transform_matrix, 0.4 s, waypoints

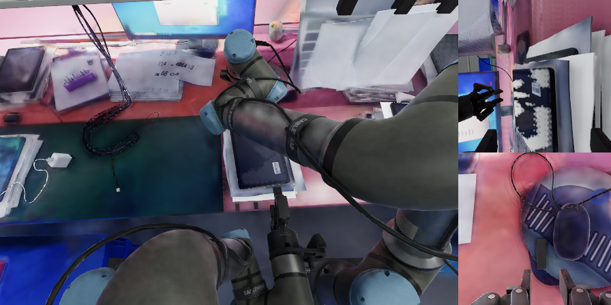R 671 -27 122, 46 -6 -89, -14 -99 0, 32. L 242 -116 126, 94 2 -34, -34 -1 -94, 88. Camera 78 5 785, 42 2 -91, 0 -100 -2
right matrix: 0.879 -0.137 0.456 0.671 -0.122 -0.991 -0.062 -0.027 0.460 -0.001 -0.888 0.122; gripper: 0.032
left matrix: 0.018 -0.342 0.940 0.242 -1.000 -0.010 0.016 -0.116 0.004 -0.940 -0.342 0.126; gripper: 0.088

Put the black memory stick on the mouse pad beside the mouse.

done
